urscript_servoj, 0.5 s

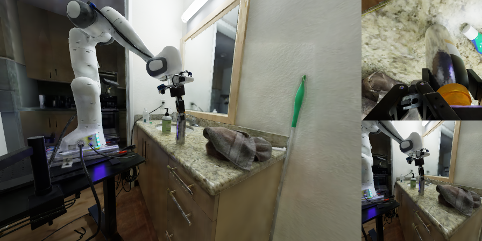R joints -24 -3 -37 -136 3 145 -19, 466 274 145, 15 15 -98, -71 70 0, 50. Camera 821 -220 219, -58 80 -14, 80 59 5
servoj([-0.4188, -0.0504, -0.6373, -2.3755, 0.0572, 2.5260, -0.3304])
rq_move(108)

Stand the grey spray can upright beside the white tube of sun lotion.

servoj([-0.4208, -0.1153, -0.6338, -2.3366, -0.0101, 2.4331, -0.2786])
rq_move(225)
